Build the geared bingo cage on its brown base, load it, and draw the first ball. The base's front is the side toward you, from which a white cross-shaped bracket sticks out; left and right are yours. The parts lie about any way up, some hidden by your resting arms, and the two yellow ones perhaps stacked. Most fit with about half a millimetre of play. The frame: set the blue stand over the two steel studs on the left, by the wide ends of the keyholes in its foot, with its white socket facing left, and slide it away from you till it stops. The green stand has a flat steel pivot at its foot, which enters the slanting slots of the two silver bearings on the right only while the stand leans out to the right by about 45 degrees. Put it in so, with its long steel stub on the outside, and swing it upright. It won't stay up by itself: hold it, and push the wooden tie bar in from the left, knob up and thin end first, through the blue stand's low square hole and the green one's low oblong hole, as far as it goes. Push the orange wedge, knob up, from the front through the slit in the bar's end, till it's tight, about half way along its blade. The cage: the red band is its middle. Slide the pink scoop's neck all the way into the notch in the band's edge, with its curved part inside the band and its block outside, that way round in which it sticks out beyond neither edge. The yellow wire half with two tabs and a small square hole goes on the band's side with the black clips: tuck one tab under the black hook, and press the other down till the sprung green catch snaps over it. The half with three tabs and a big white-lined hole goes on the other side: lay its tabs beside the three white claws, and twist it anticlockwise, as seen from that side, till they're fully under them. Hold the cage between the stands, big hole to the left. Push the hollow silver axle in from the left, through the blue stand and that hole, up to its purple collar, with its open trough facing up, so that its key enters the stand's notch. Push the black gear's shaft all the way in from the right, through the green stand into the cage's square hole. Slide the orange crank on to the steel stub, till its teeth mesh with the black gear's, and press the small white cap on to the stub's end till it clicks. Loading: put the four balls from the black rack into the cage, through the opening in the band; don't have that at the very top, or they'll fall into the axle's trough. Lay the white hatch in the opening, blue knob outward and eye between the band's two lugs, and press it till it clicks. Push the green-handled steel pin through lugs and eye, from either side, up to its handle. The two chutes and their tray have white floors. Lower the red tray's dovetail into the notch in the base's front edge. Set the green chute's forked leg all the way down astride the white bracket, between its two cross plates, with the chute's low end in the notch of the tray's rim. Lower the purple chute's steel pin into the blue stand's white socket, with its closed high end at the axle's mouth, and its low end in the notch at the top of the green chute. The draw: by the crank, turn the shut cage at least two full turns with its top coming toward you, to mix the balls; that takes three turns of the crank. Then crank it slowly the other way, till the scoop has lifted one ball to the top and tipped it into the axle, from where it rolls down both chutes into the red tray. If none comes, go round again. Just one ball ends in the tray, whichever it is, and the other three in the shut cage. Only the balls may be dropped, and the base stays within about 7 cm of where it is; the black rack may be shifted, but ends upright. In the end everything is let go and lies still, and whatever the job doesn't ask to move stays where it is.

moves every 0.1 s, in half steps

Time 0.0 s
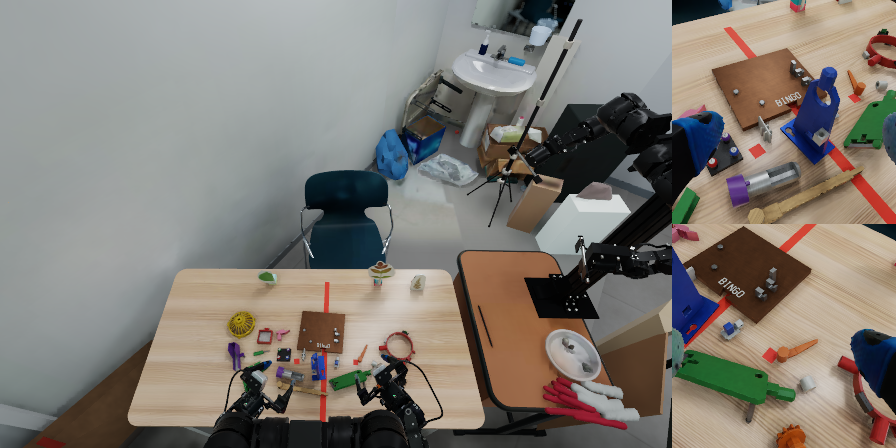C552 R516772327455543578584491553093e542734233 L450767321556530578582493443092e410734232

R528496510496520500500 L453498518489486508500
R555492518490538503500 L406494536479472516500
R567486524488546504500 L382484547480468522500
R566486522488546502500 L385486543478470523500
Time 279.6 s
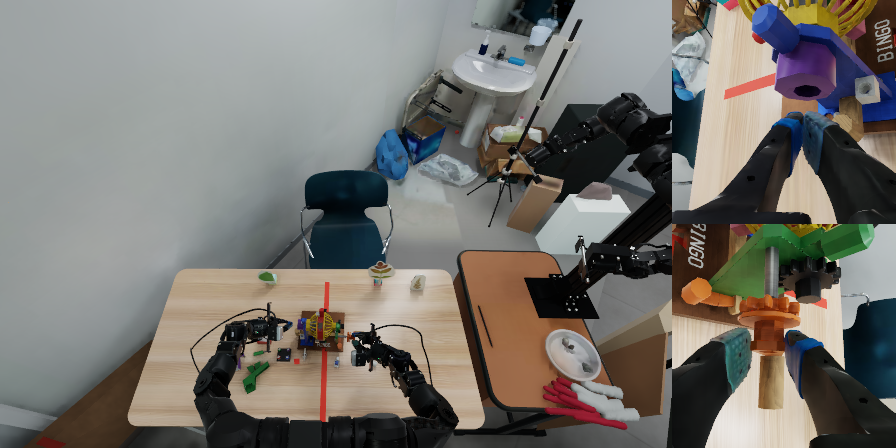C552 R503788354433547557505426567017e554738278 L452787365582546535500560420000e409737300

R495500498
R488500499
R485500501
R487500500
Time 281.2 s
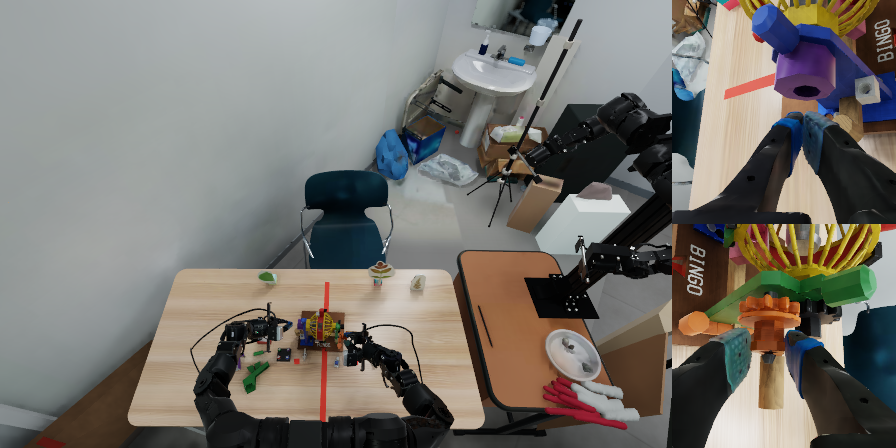C552 R497788354433547557504426567017e552740279 L452787365582546535500560420000e409737300

R504498503
R504498503
R502498504
R502498504
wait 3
R502500499511502499500
R504502498517502498500
R502504495518502500500
R501504497518500500500
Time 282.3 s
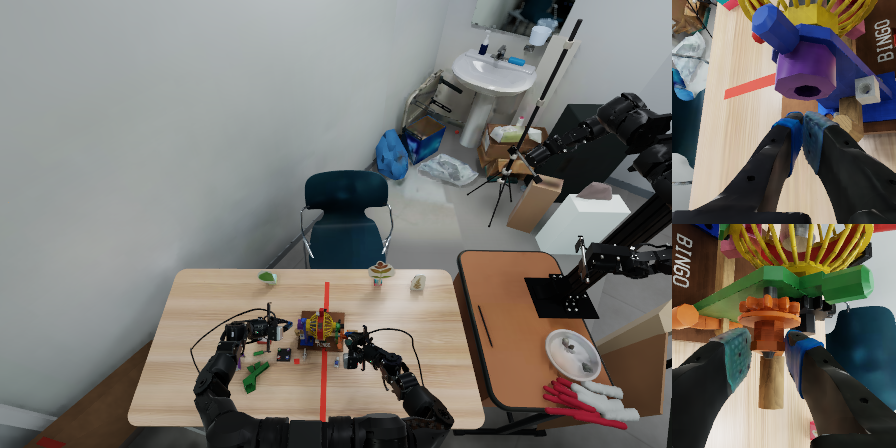C552 R497788354434541562503418557017e552740278 L452787365582546535500560420000e409737300

R498504496513500500500
R498504496506500499500
R500504496504500500500
R498504496
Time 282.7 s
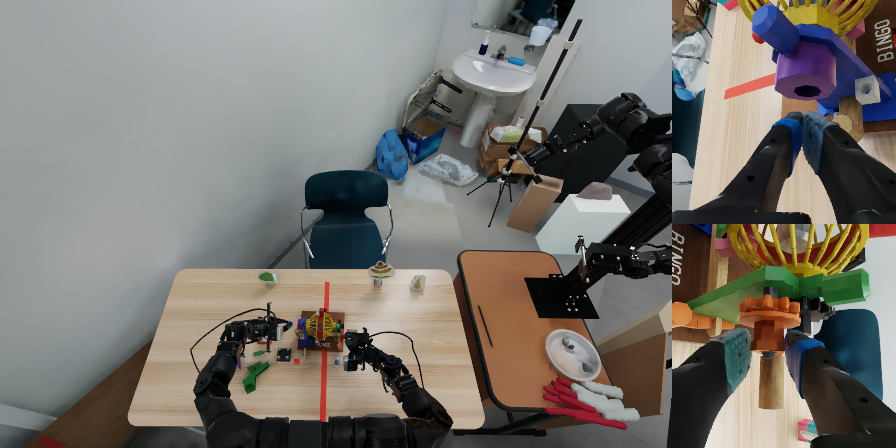C552 R497787354434538565503415553017e551741278 L452787365582546535500560420000e409737300

R500504496
R498504496
R498504496
hold
hold
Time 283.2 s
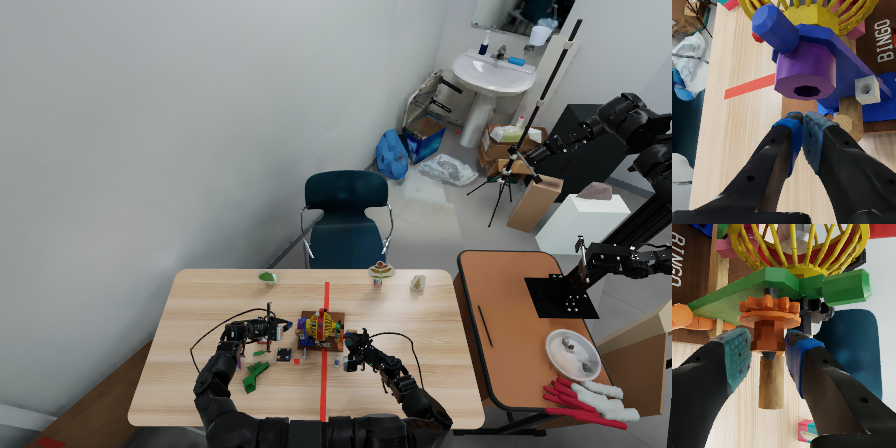C552 R497788354434537565503415552017e551741277 L452787365582546535500560420000e409737300

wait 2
R497500499
R496498500
R492498502
R490498503
R488496502
R484496499
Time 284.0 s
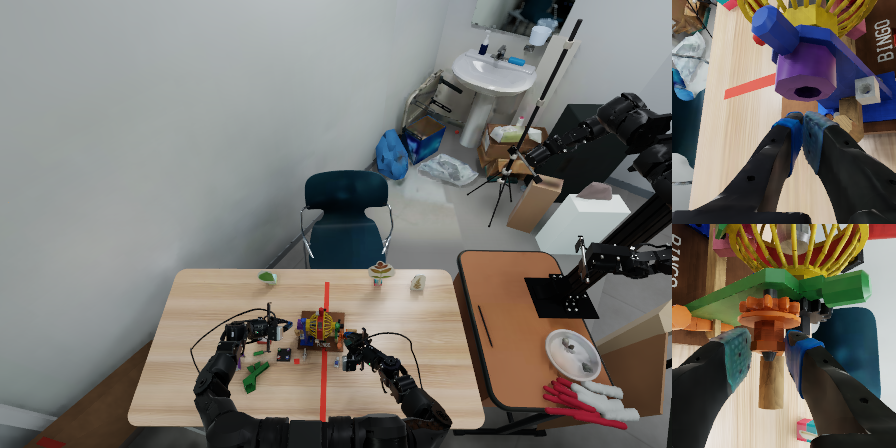C552 R496787354435537566503415552017e551741277 L452787365582546535500560420000e409737300

R500500500
R500500500500500500500
hold
hold
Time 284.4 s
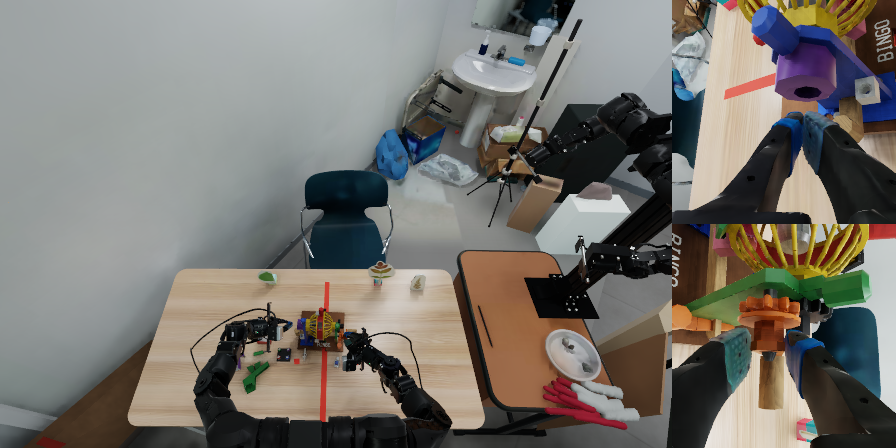C552 R497787354435537566503415552017e551741277 L452787365582546535500560420000e409737300

hold
hold
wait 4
R501498502489500501500
R506496503480502501500
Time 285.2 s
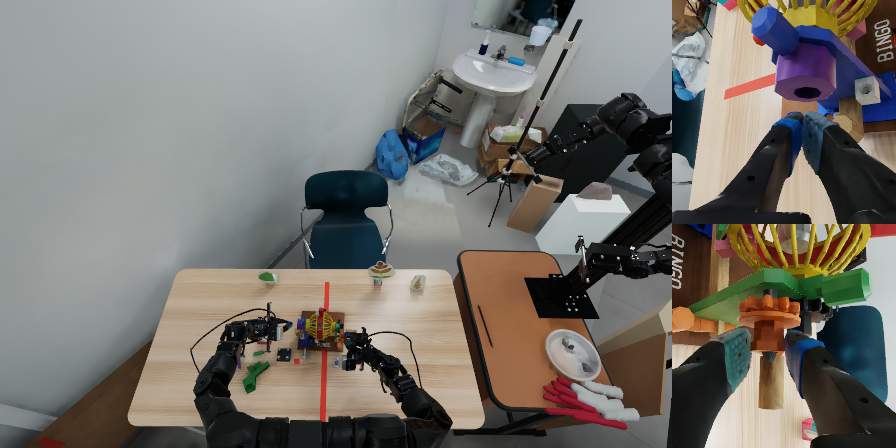C552 R496788354435540564504417556017e551741278 L452787365582546535500560420000e409737300

R506496503473500501500
R505496504471500502500
R506494508476500501500
R506496506480502501500
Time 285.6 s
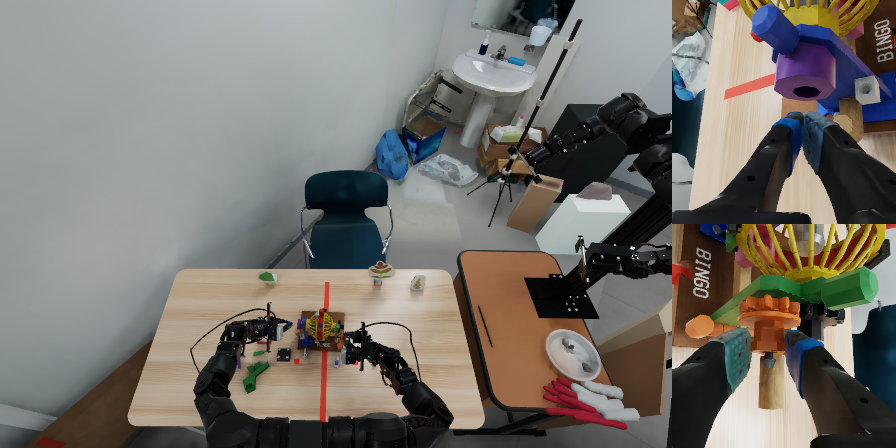C552 R496788354433551554505430572017e552739280 L452787365582546535500560420000e409737300

R508496507487502500500
R508498507493502499500
R506496506
R504496507498502501500
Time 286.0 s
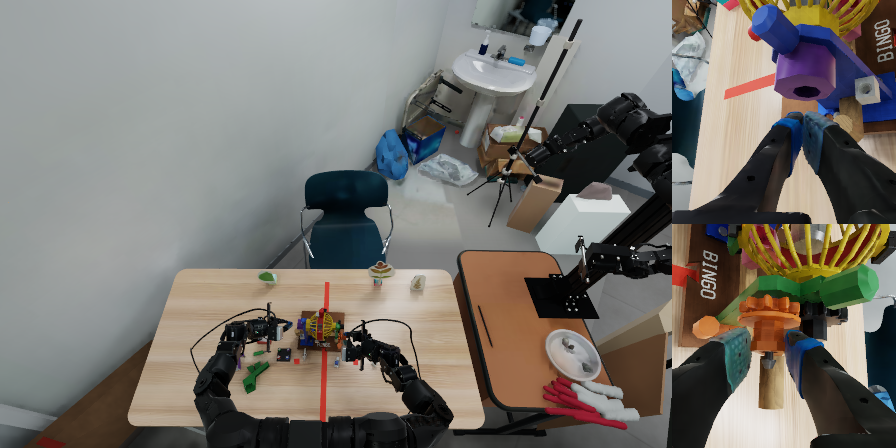C552 R496788354433554551505434575017e552739281 L452787365582546535500560420000e409737300

R506496506
R506496506
R506496506
R506496506
R506496506
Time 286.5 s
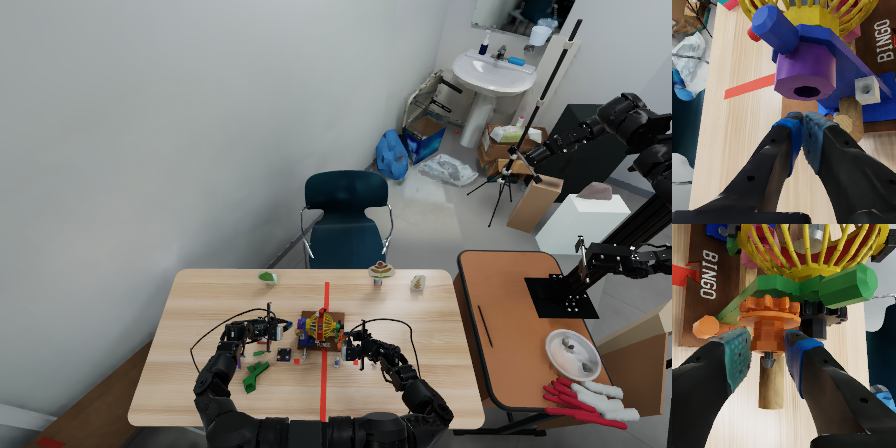C552 R496788354433554551505435576017e552739281 L452787365582546535500560420000e409737300

R503496505
R502496504
hold
hold
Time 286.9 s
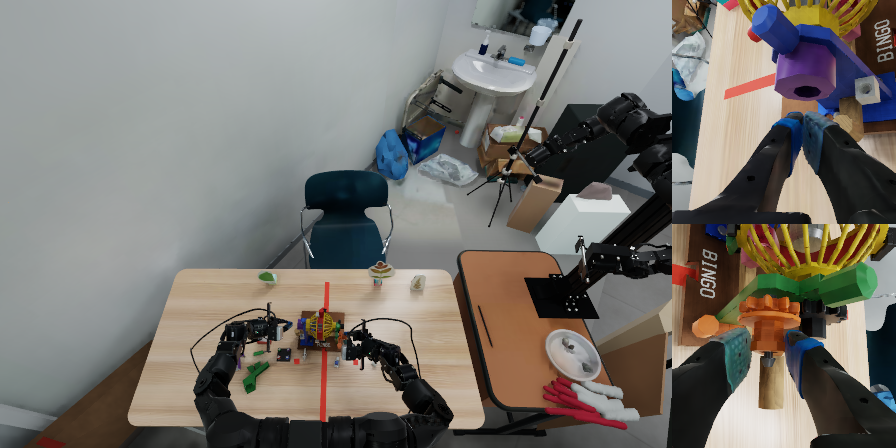C552 R496788354433554551505435576017e552739281 L452787365582546535500560420000e409737300

R498500501
R495502498
R490502498
R486502499
R487502498
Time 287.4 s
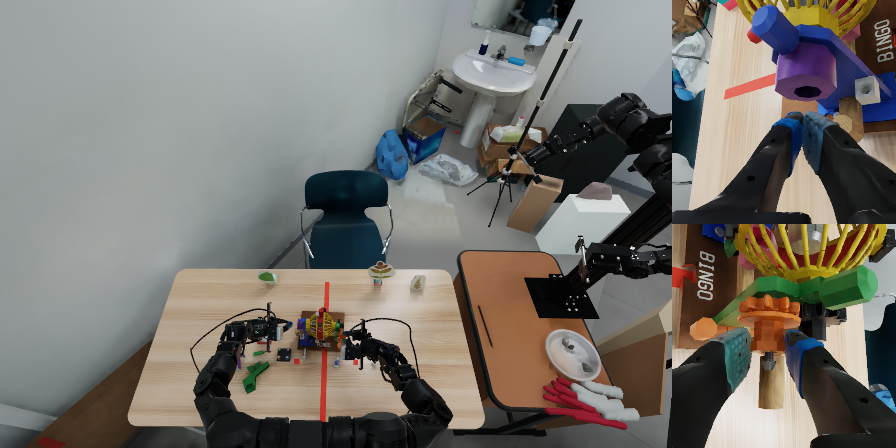C552 R495788355434554552506435576017e552739281 L452787365582546535500560420000e409737300

R491500496
R495500496
R497500495
R494500494
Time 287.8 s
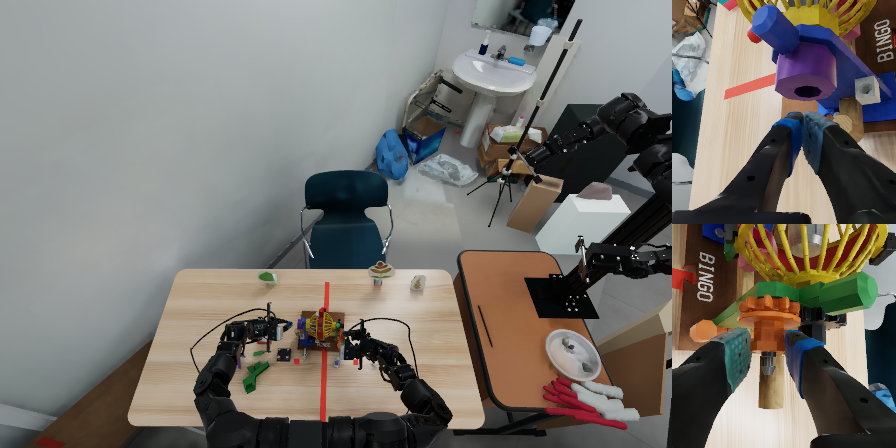C552 R495788355434555552505435576017e551739282 L452787365582546535500560420000e409737300

R495500496
R495498496
R495498496
R496498497
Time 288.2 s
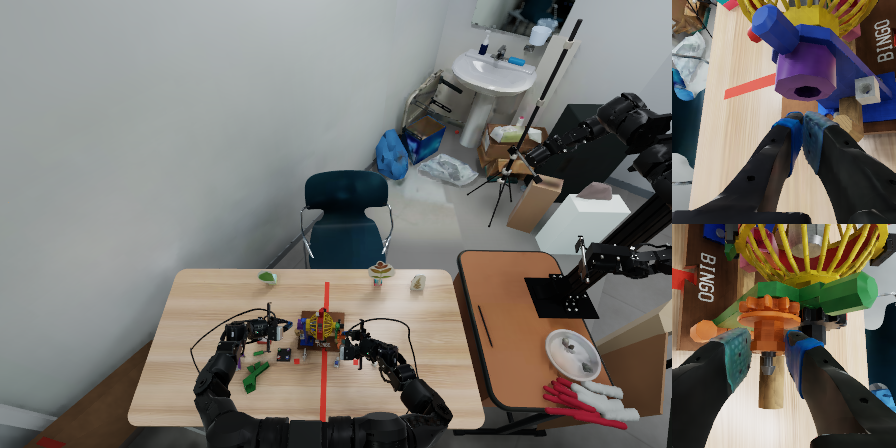C552 R495788354434555552505435576017e551739281 L452787365582546535500560420000e409737300

R496498497
R496498497
hold
hold
hold
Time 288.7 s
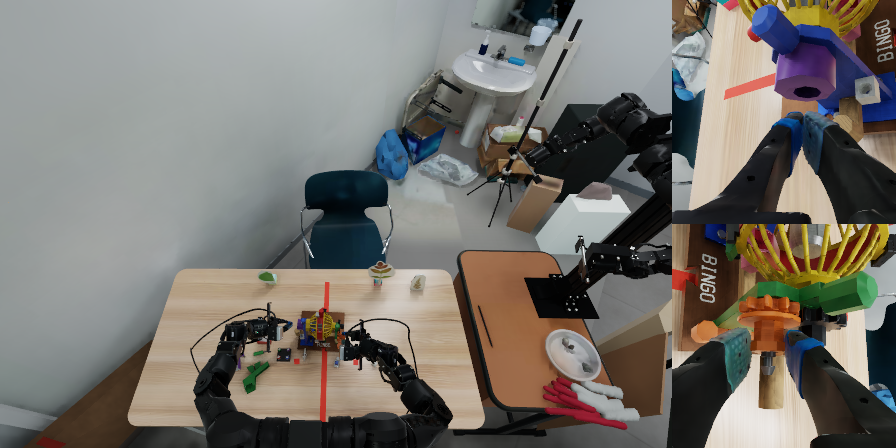C552 R495788354434555552505435576017e552739281 L452787365582546535500560420000e409737300

R500498500500498500514
R501498502500498500512
R503504501499498498506
R504504500
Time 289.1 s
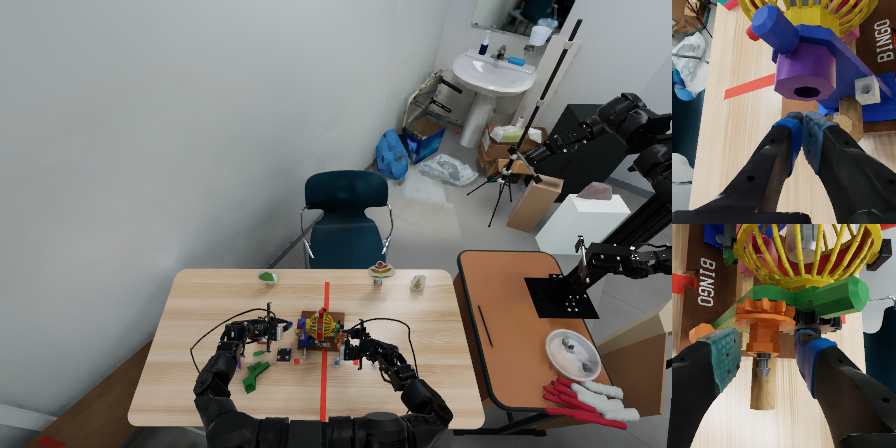C552 R494787354433554551505435576029e552739281 L452787365582546535500560420000e409737300

R504504500
R504506500
R504506500
R503504501
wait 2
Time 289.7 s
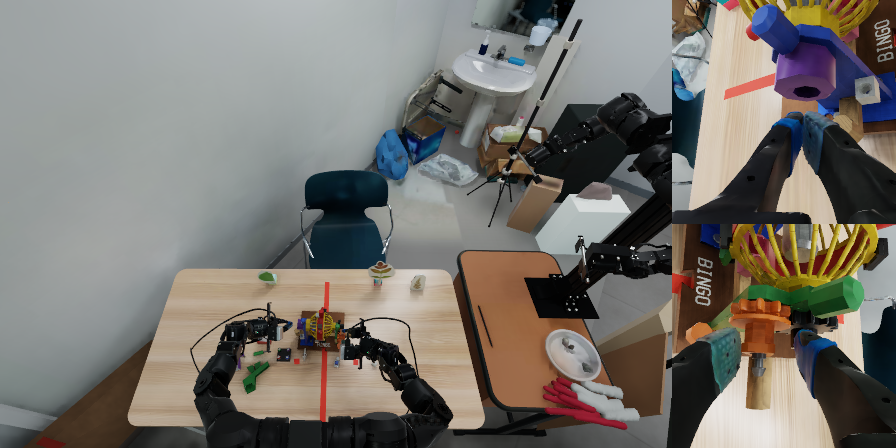C552 R495787354433554551505435575029e552739281 L452787365582546535500560420000e409737300

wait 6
R516490487
R530478475
R556496461482516500500
R571514454464528501500
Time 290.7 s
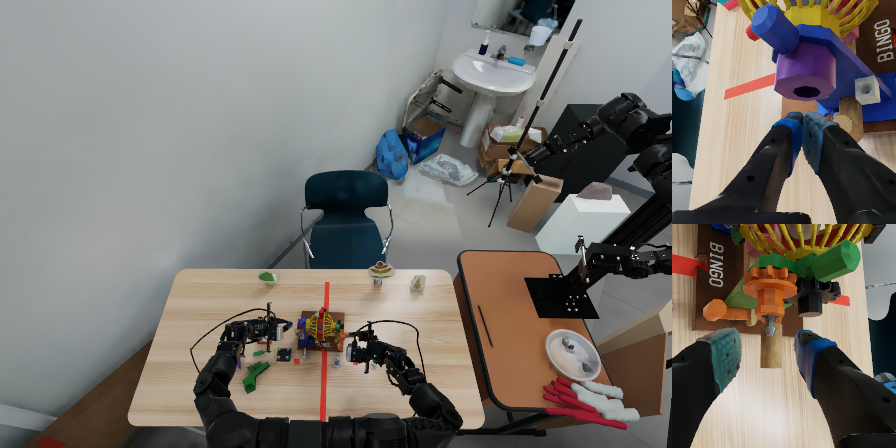C552 R503786350437558551511441580029e556735277 L452787365582546535500560420000e409737300

R578536450453534500508
R574544456450538499508
R572550457450540499505
R573550459448540500500
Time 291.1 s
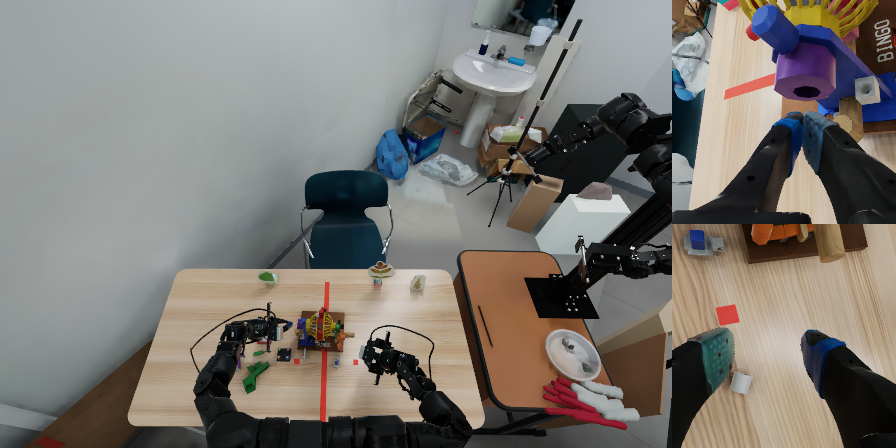C552 R517794342449575543534472590036e560732272 L452787365582546535500560420000e409737300

R580552458447540499500
R579550461449540498500e509484509
R550558476465528498500e499498519
R523562492482514496500
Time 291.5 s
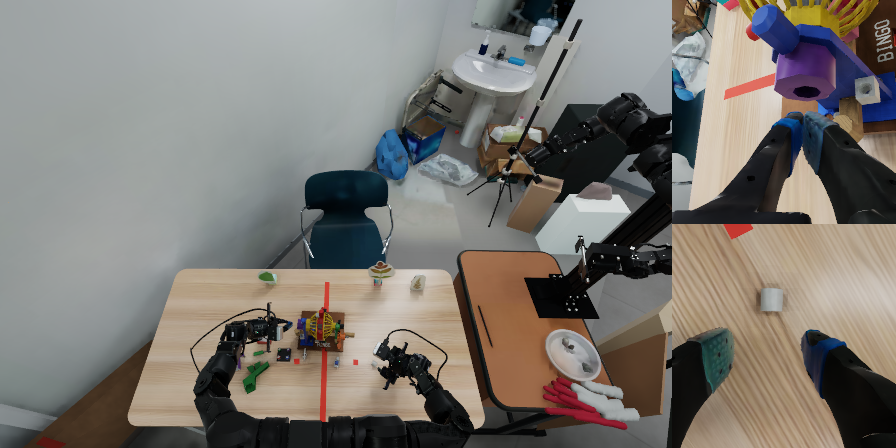C552 R529806336458586529555498584037e560731274 L452787365582546535500560420000e409737300

R502540499491508500500
R500516500
R505504504
Re507488512
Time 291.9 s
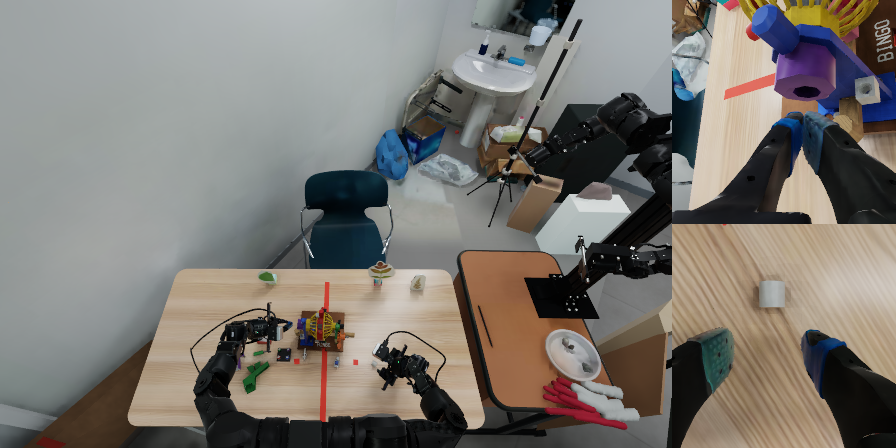C552 R529810335458587528556501583037e558734276 L452787365582546535500560420000e409737300

Re507488512
R504498500
R504498503
R502498504
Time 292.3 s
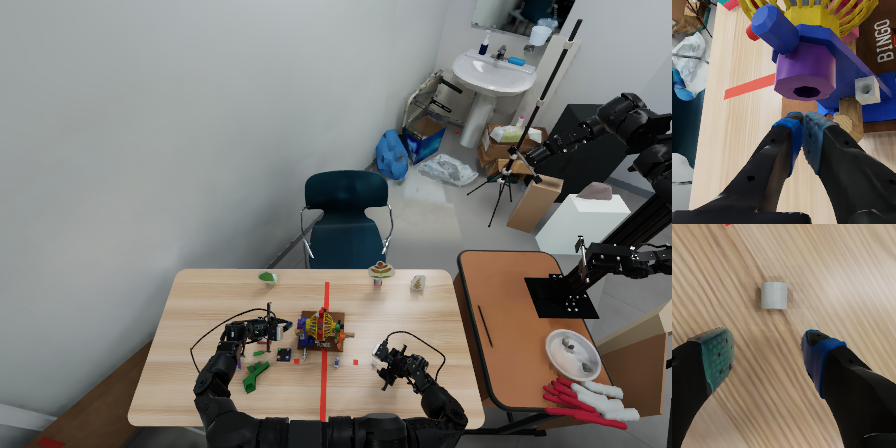C552 R529810335459587527556501583037e558733277 L452787365582546535500560420000e409737300

hold
hold
R493512504506500511500
R489522506512500519500
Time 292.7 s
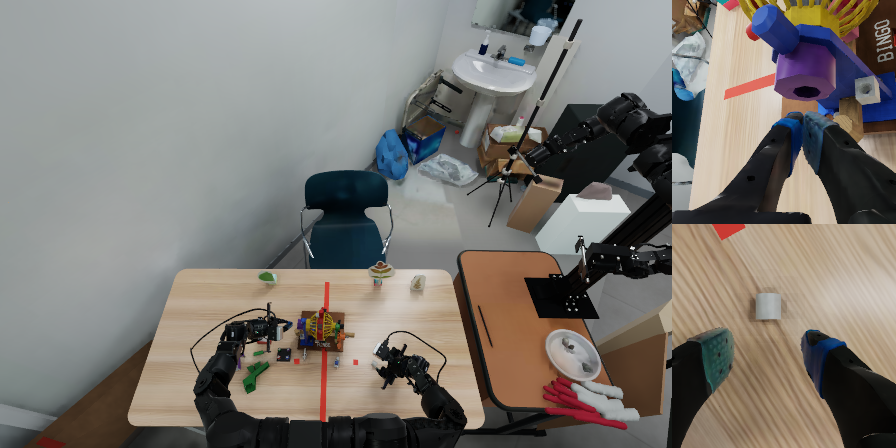C552 R528810337454583532557500582037e558733277 L452787365582546535500560420000e409737300

R490530498508500516500
R494520497503500510500
R494518497502500508500
R494514501506500511500e493504517
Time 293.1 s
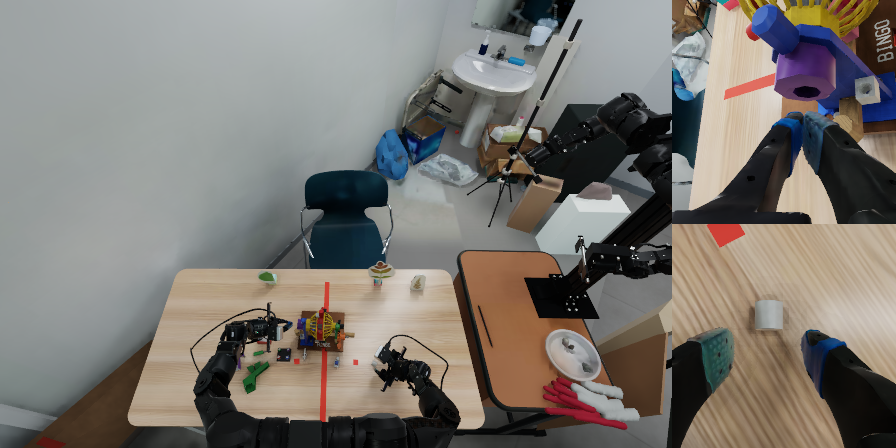C552 R527814337447577535557501582037e555736278 L452787365582546535500560420000e409737300

R492516502506500511500e491504521
R497514506506500508500
R494512510507500510500
R496512505506500506500
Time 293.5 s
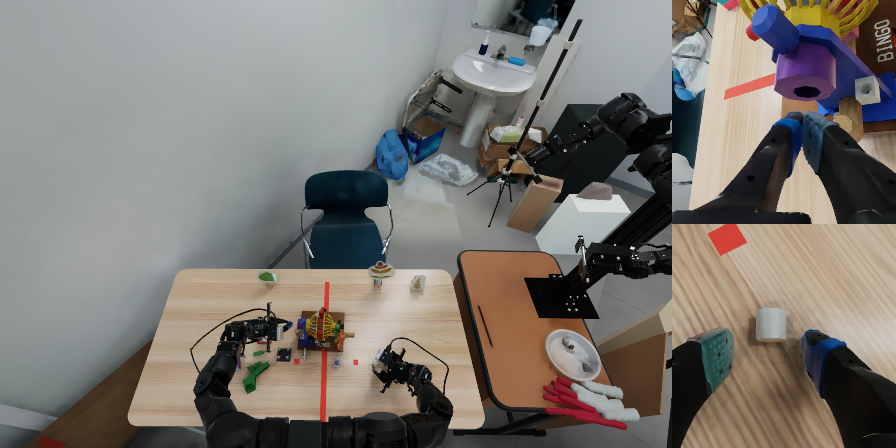C552 R525816338442571539557502582037e553738281 L452787365582546535500560420000e409737300

R499508503504500503463
R498502501500498500463
R498500501500498500478
R498500501500498500485
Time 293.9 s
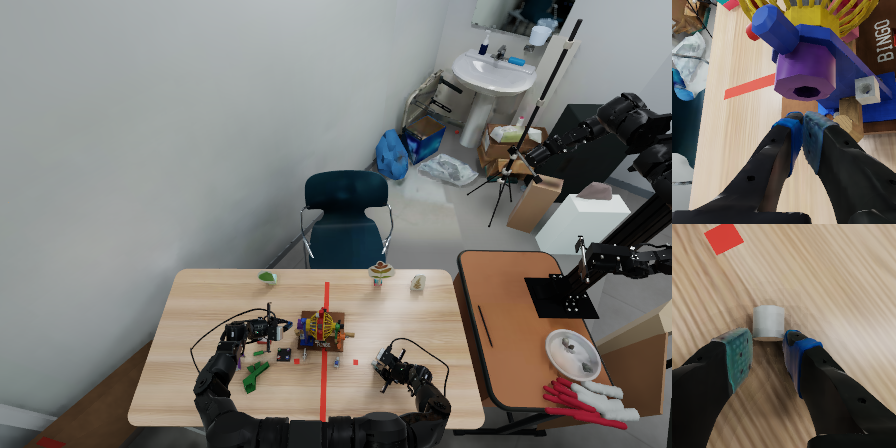C552 R526817338441570540557501582016e552739282 L452787365582546535500560420000e409737300

R498502501500500500485
R498500501500500500485
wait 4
R500480500
R500460500
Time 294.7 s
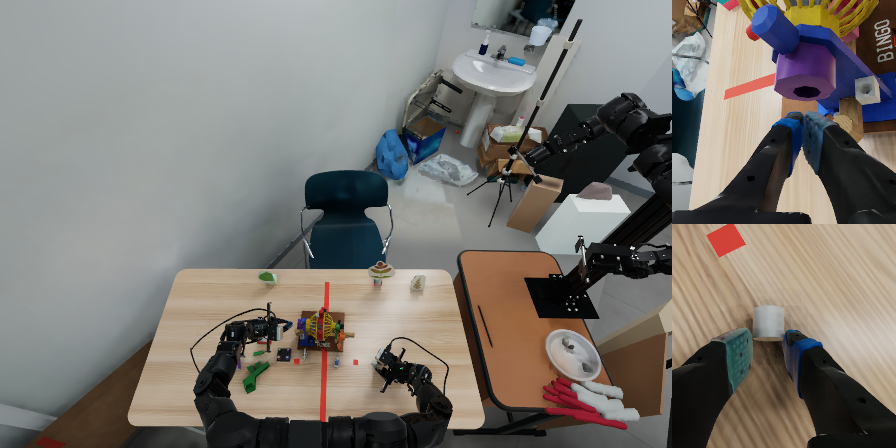C552 R526815339442571540557501582016e553737281 L452787365582546535500560420000e409737300

R486436512514486497490
R471426522525474491490
R458426536536464488490
R453430548545458487490
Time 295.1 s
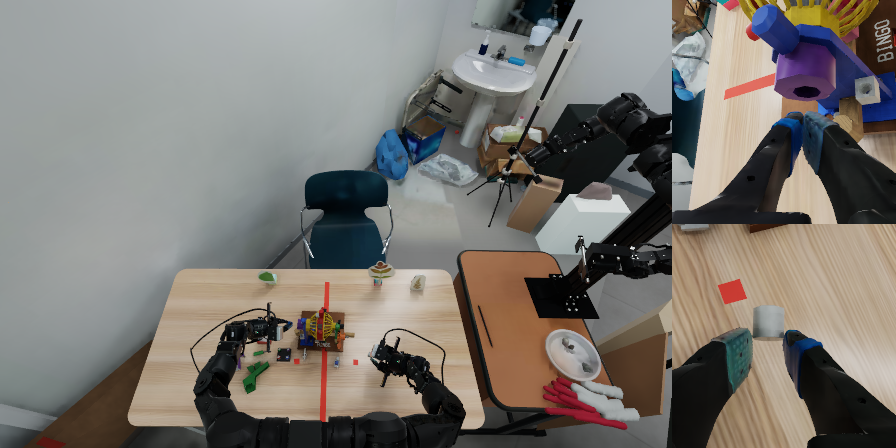C552 R520801344439567541539481590016e558731280 L452787365582546535500560420000e409737300

R449432549545456487490
R453434548544458486490
R451446540534468491490
R447464528524478494490
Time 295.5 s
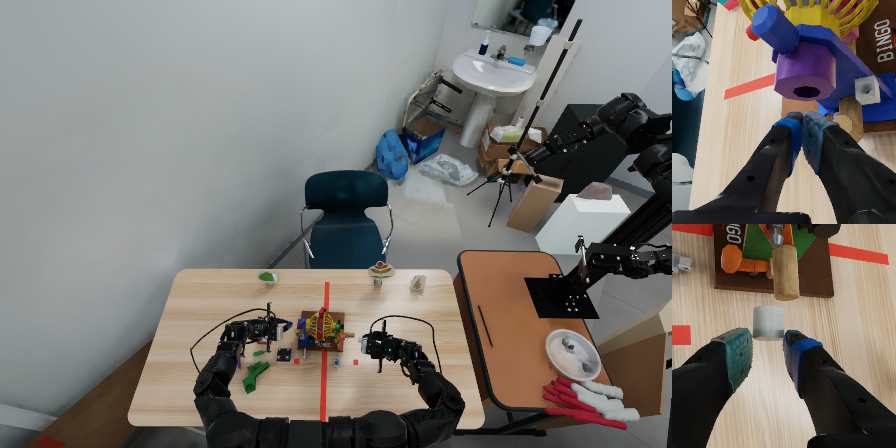C552 R511790352434562542513454588016e558729284 L452787365582546535500560420000e409737300

R461484512512488498490
R481492503504494500490e499494512
R497498499e502492508
R501498502
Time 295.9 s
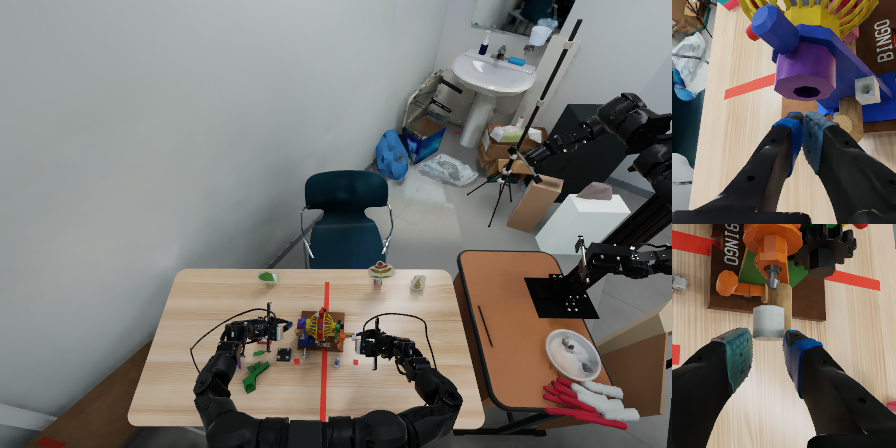C552 R507788353433561541508451587016e558729286 L452787365582546535500560420000e409737300

hold
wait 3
R494500501
R487500500
R488498499
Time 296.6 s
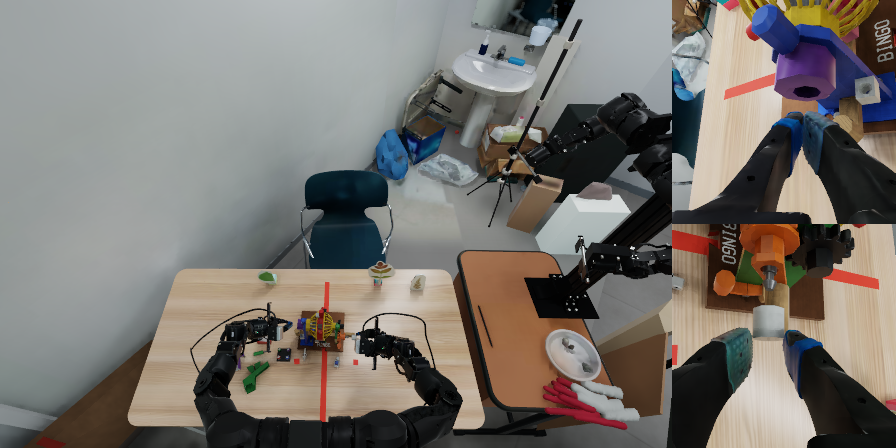C552 R506788353433562542509451586016e557729287 L452787365582546535500560420000e409737300

R487498500502500499490
R490498503
R490498498
R492500497
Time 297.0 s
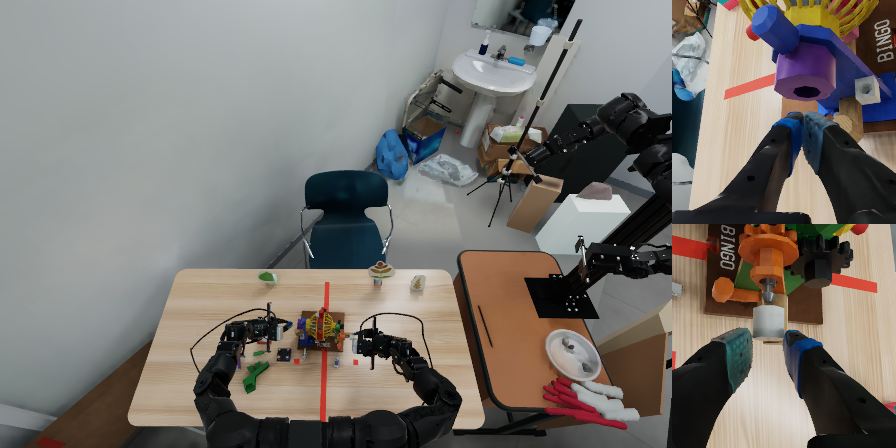C552 R505788353434562542508450586016e557729287 L452787365582546535500560420000e409737300

R496500497
R497500499
hold
hold
R496502497
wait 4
L504500498
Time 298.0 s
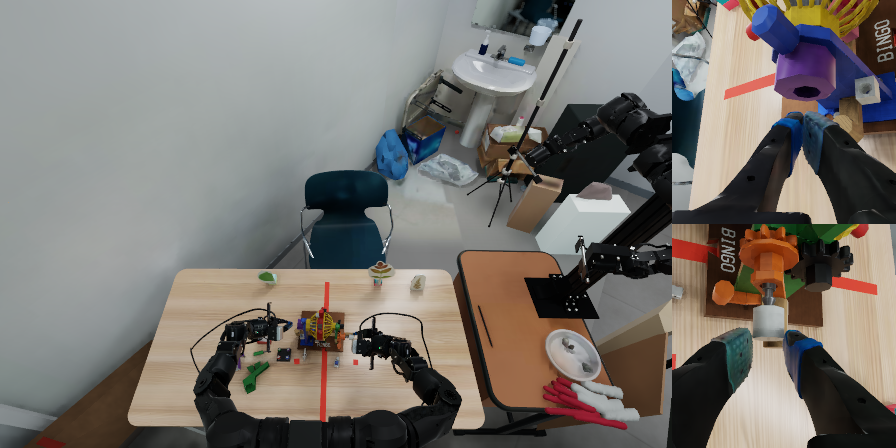C552 R504788353434562542508450586016e557729287 L452787365582546535500560420000e409737300

L510500497
L512500496497500499500
L512500496
L512500498
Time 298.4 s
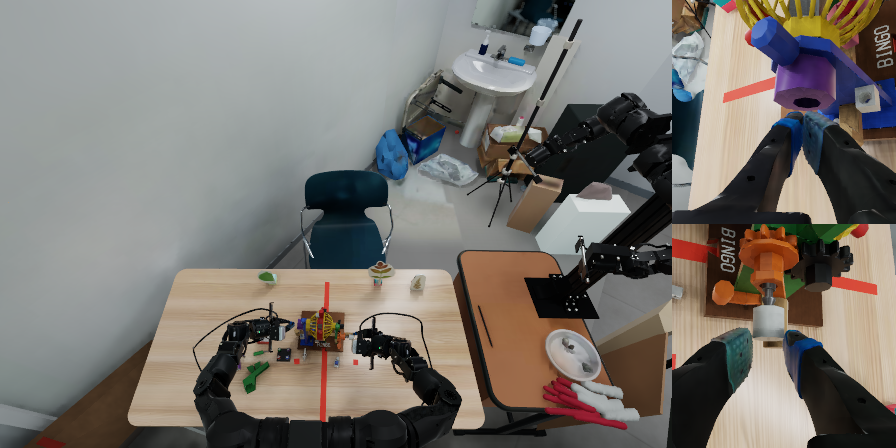C552 R504788353434562542508450586016e557729287 L454786365582547534500559420000e409737299

L514498497
L510500497
L505500497
hold
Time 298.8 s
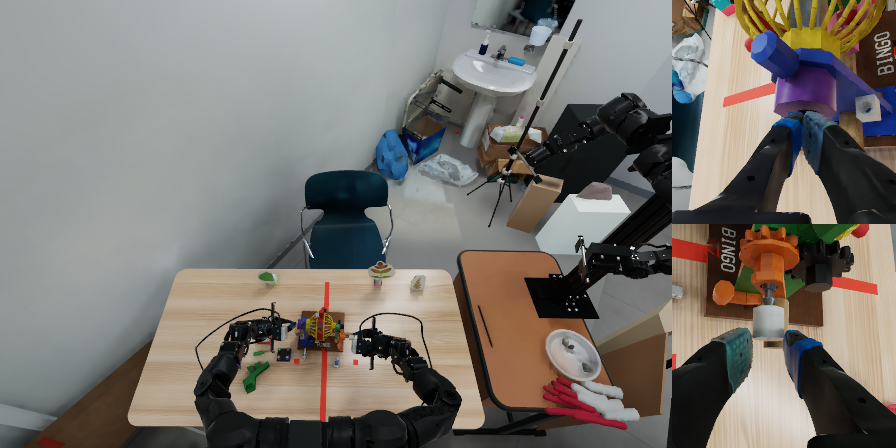C552 R504788353434562542508450586016e557730287 L456786364582546534500559420000e409738299

hold
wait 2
R498504501
R497506499
R495504498
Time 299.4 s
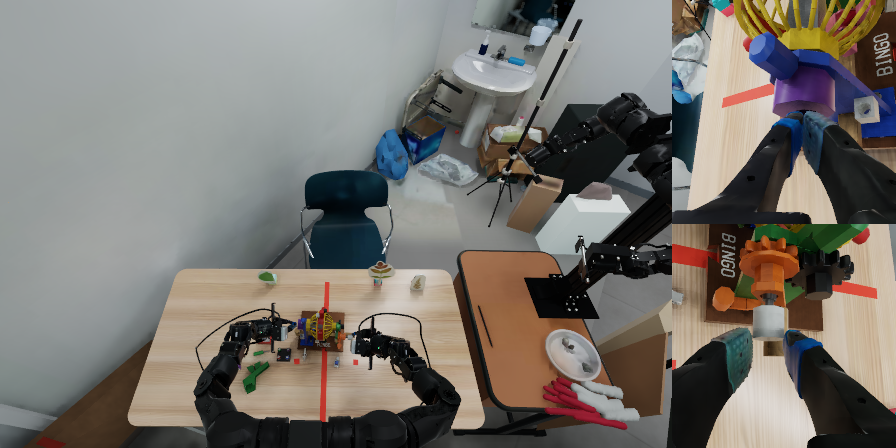C552 R503788353433561542508450586016e557730287 L456786364582546534500559419000e409738299

R496504500
R494502501
R500500500
R500500500
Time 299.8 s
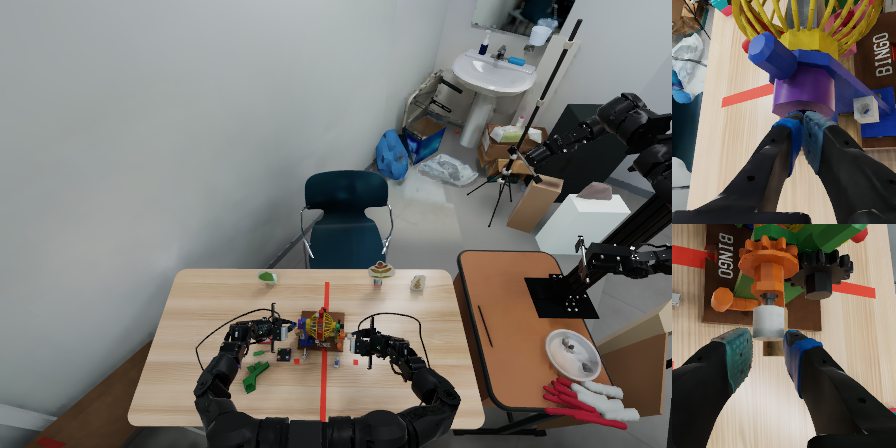C552 R503788354433561543509449586016e557730287 L456786364582546534500559419000e409738299

hold
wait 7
R497502499 L503500501
R493502499 L504500500
R489500501 L507500501
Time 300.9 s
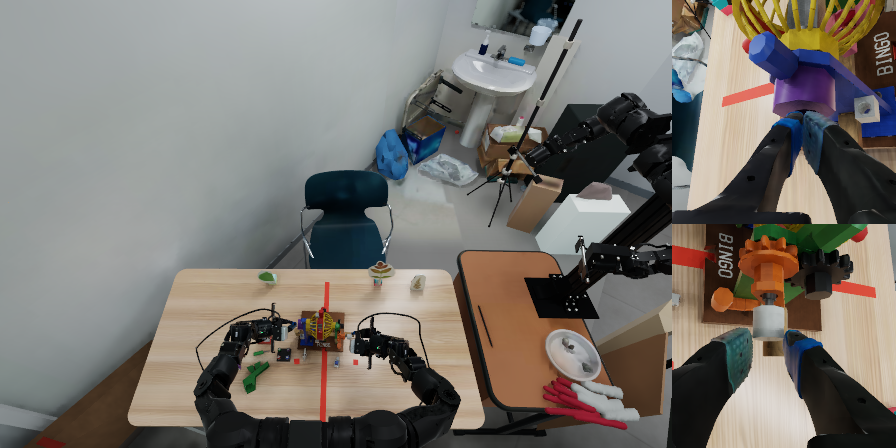C552 R503788354434561543509450586016e557730287 L456786364581547535500559419000e409738299

R487500500 L509500500
R484502499 L511500499
R482502500499498503490 L512498498
R478502501 L514498497
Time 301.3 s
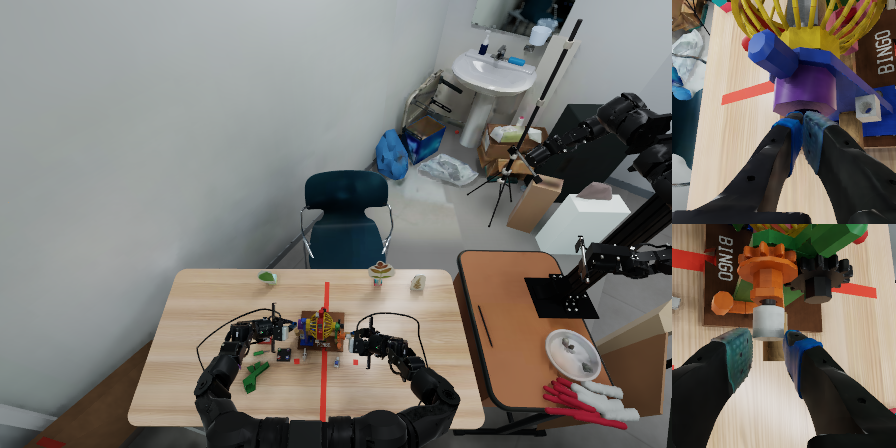C552 R501788354434561543509450586016e556730287 L456787365581548535500559419000e410738299

R477502499 L516498496
R484502499 L516496496
R481504499 L519496497
R477502499 L520494496500504496500
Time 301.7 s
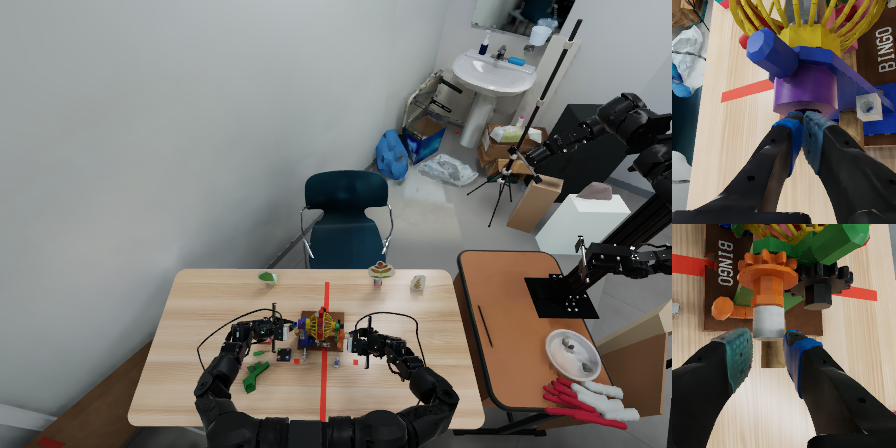C552 R501788354434562543510450586016e556731288 L456787365580548536500559419000e410738299

R500500500500500500490 L500500500500500500500
R500500500
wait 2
R496500497 L501498497
R496500497 L501496497501504497500
R496500497 L501496497
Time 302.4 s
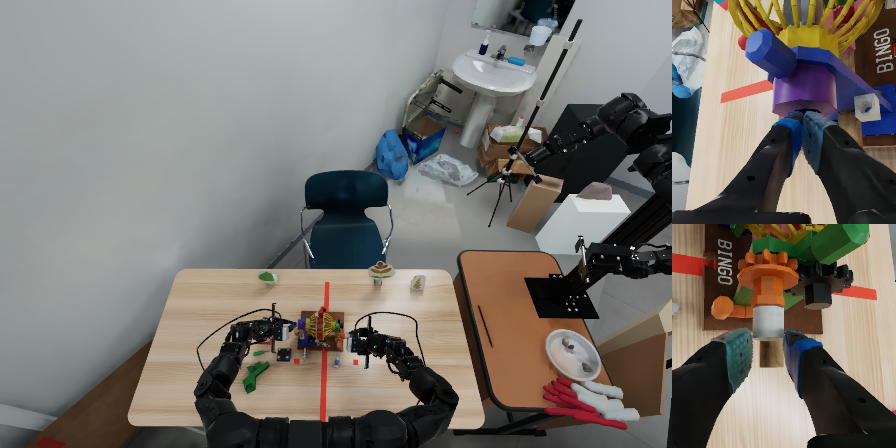C552 R501788354434562543510450586016e556731288 L456787364580548535501559419000e409738299

hold
hold
hold
R497500499500500500520
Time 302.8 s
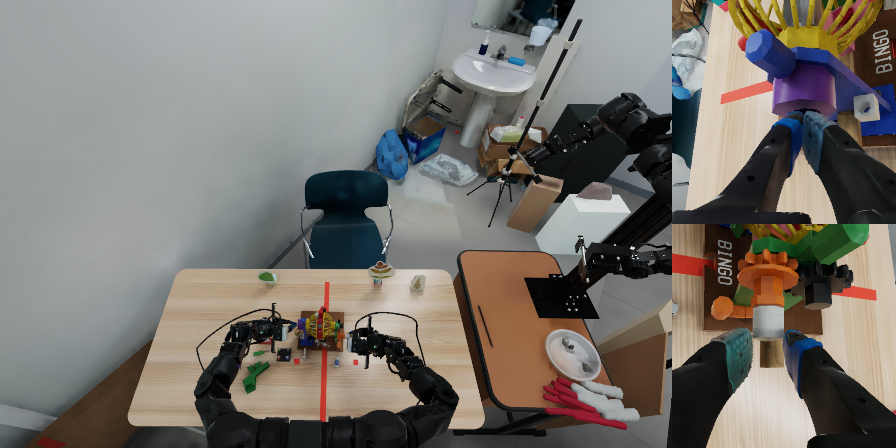C552 R501788354434561543510450586018e556731288 L456787364581548535500559419000e409738299

R495500498500498500520
R497500499500500500515
R504500503
R505498502
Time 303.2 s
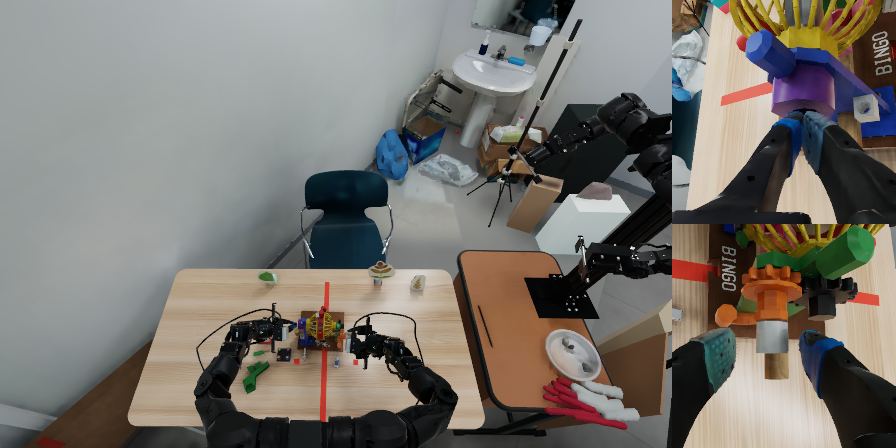C552 R499788354433561542509451586034e556731288 L456787364581547535500559419000e410738299

R506498503
R505500502
R505500502
R505500502
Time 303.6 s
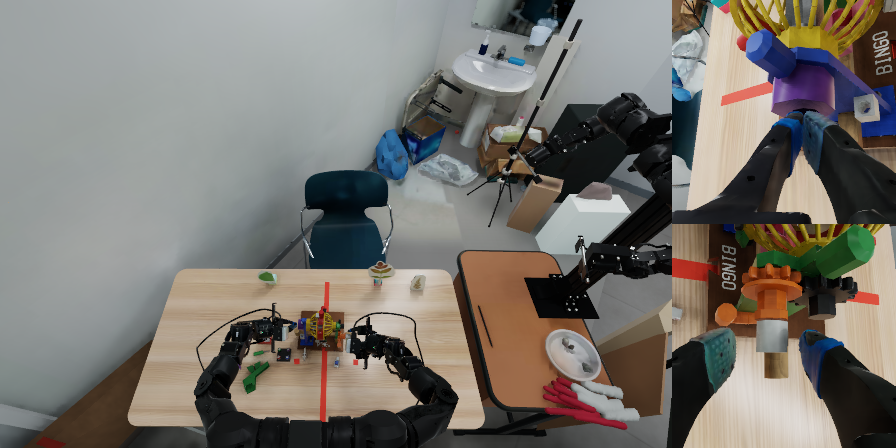C552 R499788354433562542509450586034e556731288 L456787364581547535500559419000e409738299

hold
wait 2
R516488492 L470498498499496498500
R532476483 L437496497496492497500
R563488487515492508500 L424480472483468484540
